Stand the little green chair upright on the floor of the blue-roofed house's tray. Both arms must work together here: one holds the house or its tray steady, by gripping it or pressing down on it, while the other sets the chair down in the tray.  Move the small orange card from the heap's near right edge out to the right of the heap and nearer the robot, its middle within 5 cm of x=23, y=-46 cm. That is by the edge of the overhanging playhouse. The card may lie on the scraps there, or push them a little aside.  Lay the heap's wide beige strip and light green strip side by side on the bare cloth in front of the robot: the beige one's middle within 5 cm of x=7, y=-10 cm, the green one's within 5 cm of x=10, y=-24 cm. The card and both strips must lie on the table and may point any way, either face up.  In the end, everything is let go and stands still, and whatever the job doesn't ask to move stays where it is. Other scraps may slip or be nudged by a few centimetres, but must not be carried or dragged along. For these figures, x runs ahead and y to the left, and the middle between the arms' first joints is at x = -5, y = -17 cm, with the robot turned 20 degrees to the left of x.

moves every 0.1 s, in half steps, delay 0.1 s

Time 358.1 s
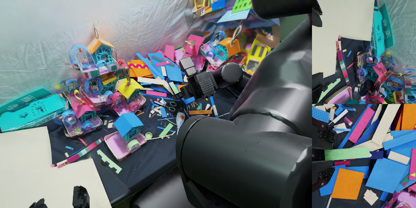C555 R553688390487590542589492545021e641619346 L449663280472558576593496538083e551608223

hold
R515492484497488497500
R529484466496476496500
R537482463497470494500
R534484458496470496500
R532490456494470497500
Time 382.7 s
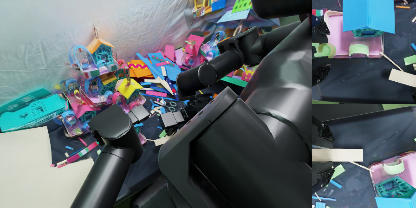C555 R540688332478597496464495593025e602608390 L490684319509599507562500422025e482596237

R514542458494494495500 L491512519
R513544460496494496500 L491510519
R507540471497496497500 L491508519501498499500
R507534484 L493508516
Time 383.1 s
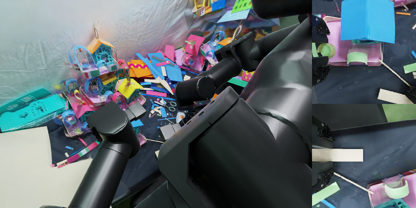C555 R542695325480598492460499592025e600611386 L488686322509599508563500423025e482598239

R501518496500500497517 L493508513
R503506497500500497517 L493508513
R500498500500500500514 L495506512501498499500
R499496501500500500506 L496506510
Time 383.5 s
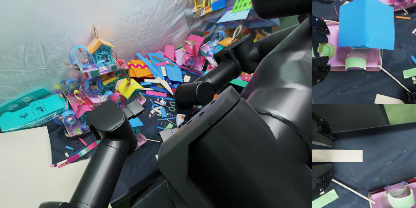C555 R543699323482598491459500591038e600612385 L487688325510599508564500423025e483600242

R500486503 L496504507
R502478504 L497502503
R499478504 L499500501
R499482504 L497500503
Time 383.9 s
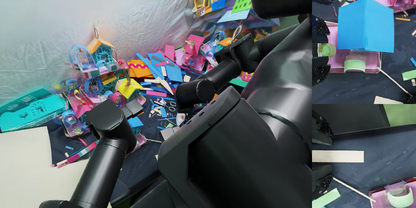C555 R544696323482598491459501591041e600611385 L487688326511599508564500423025e483600242

R499486504
R499488504
R500488503
R499488504
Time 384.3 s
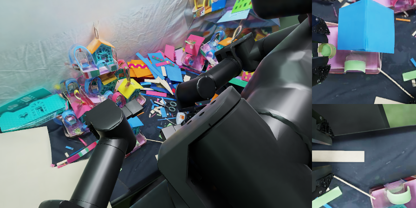C555 R545694323482598491459501591041e600611386 L486688326511599509564500423025e483600243

R499488504 L500502503
R497492503
R497496503e495492509
Re493492507
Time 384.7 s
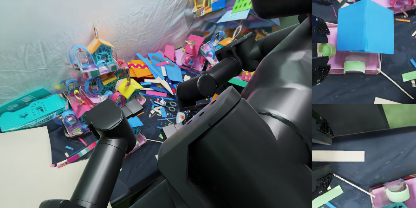C555 R545692323482598491459501591041e601611386 L486689327511599509564500424025e483601243

hold
hold
hold
hold
R470476518496496510540
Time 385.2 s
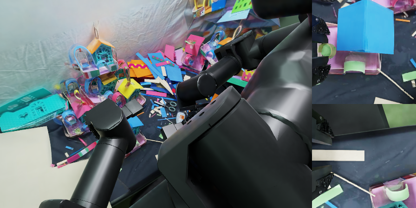C555 R545692324482598491459500591041e600610387 L486689327511599509564500424025e483601243

R439454536491490519540
R420440551491490522533
R420436551489490520516
R421438550489488520505
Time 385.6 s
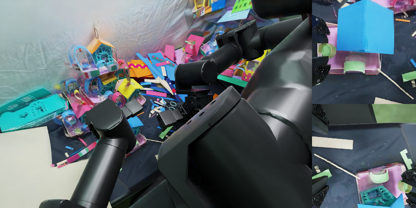C555 R534683330472595483453502588080e600603396 L486689327511599509564500424025e483601243

R421438550489488523500
R434448542491492519500
R446458534492494514500
R451472526493492513500
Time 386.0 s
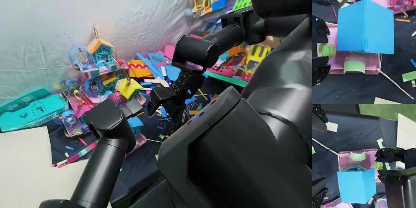C555 R519672339461588474447502585083e600593405 L486689327511599509564500424025e483601243

R453482524495492512500
R454498520495494512500
R451506520495496512500e500500500
R459514514495496509500
